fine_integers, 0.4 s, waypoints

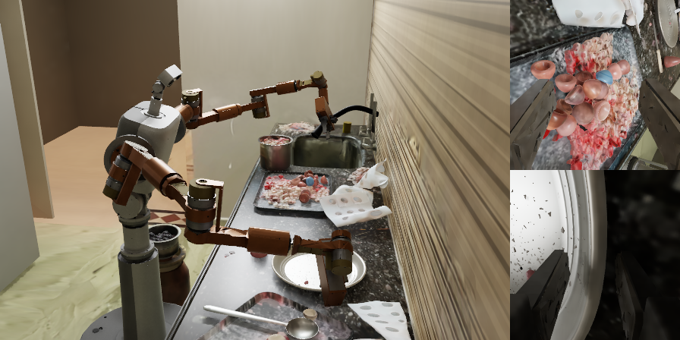R 604 -512 26, -9 51 -85, 18 -84 -52, 21. L 628 442 212, 7 -79 -61, -33 -59 73, 38. Camera 539 -1711 817, -10 93 -34, 99 11 0
60433,-51181,2648,-25822,-2623,527,2139,62832,44161,21239,22089,-3387,2665,3832

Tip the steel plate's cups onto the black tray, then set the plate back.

60540,-52175,4148,-25687,-2693,553,2018,62837,44213,21314,22080,-3349,2721,3786
